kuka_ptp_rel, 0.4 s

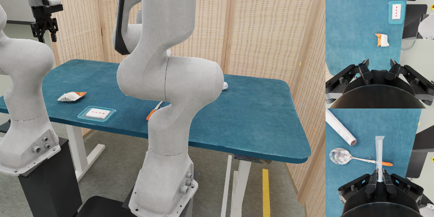R joints 9 -5 22 -156 2 153 64, 351 -50 103, 2 0 -100, -99 -16 -2, 11. L joints 8 -24 20 -144 9 121 64, 363 449 273, 0 0 -100, -100 -5 0, 69. Camera -536 -428 576, 82 30 -50, 34 -94 0

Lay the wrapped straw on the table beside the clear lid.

R: PTP_REL {A1 2.75, A2 5.25, A3 2.73, A4 6.21, A5 -4.34, A6 -1.29, A7 10.62}
R: GRIP(10.8)
